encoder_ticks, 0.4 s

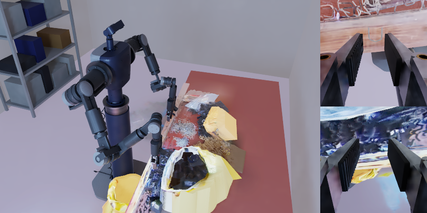R joints -55 65 87 -103 33 136 13, 461 -406 137, -2 0 -100, -1 -100 0, 33. L joints -114 -95 151 -106 -27 126 -69, 350 157 42, -10 6 -99, -8 -100 -6, 25. Camera 879 -1470 1319, -29 77 -56, 94 35 0
1424,2783,3039,875,2426,3600,2196,33,747,964,3764,841,1739,3484,1261,25

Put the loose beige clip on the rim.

1543,2886,2952,914,2399,3650,2313,35,695,988,3655,785,1685,3579,1312,27
